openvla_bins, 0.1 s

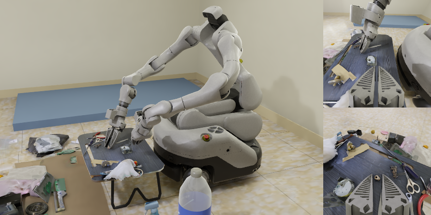R -306 222 1884, -32 94 -9, -78 -21 59, 32. L -141 189 1760, -28 47 84, 91 -14 39, 10. Base. Camera 872, 0 -94 -34

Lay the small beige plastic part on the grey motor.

128 128 128 128 128 128 68 128 128 128 128 128 128 20 128 128 128
